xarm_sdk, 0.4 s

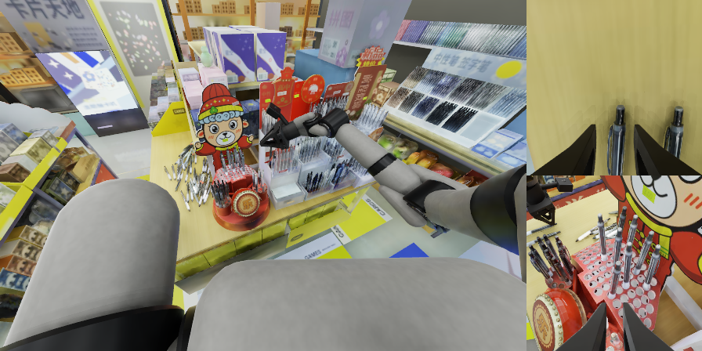R 579 46 332, 12 84 -53, 99 -15 -1, 11. L 426 471 29, 12 5 -99, 33 -94 0, 25. Base. Camera 64 63 676, 71 -3 -71, -2 -100 2
right.set_servo_cartesian([579.1, 46.3, 331.7, -179.2, -58.3, 80.9])
right.set_gripper_position(101)
left.set_servo_cartesian([425.9, 471.3, 28.9, -179.9, -7.6, 19.2])
left.set_gripper_position(232)
base.move(0.0, 0.0, 0.0)

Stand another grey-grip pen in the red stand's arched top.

right.set_servo_cartesian([579.2, 46.1, 331.5, -179.1, -58.3, 80.7])
right.set_gripper_position(105)
left.set_servo_cartesian([430.1, 468.5, 25.5, -179.3, -7.9, 17.1])
left.set_gripper_position(247)
